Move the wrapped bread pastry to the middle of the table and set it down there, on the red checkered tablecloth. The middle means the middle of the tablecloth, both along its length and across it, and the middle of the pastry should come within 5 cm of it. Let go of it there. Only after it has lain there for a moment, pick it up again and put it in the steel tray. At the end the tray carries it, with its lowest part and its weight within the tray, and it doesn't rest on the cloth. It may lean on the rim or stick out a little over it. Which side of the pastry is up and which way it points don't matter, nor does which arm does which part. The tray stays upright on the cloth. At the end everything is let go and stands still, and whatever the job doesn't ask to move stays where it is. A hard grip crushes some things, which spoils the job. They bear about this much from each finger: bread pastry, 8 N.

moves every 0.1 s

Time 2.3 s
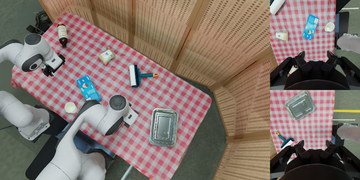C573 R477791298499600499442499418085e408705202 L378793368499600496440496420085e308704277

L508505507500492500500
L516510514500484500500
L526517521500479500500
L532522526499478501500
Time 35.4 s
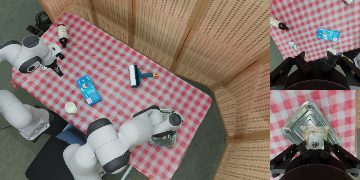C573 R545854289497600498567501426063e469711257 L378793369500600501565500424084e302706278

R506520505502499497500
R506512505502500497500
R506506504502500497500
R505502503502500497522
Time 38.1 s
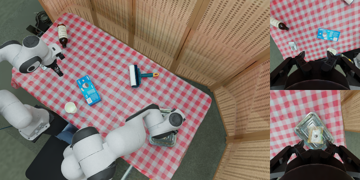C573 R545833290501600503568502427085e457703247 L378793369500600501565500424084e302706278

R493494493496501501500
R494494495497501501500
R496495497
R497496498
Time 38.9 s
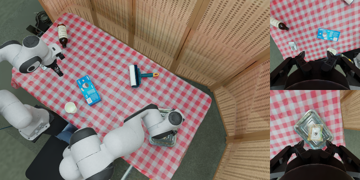C573 R543831288500600500567500426085e455702246 L378793369500600501565500424084e302706278

hold
hold
hold
hold
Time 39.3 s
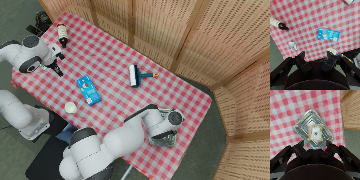C573 R543831288499600500567500426085e455702246 L378793369500600501565500424084e302706278

hold
hold
hold
hold
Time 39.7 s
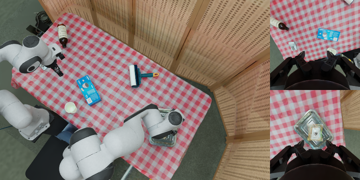C573 R543831288499600500567500426085e455702246 L378793369500600501565500424084e302706278

hold
hold
hold
hold
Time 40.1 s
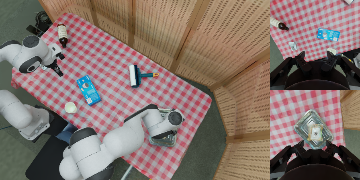C573 R543831288499600500567500426085e455702246 L378793369500600501565500424084e302706278

done
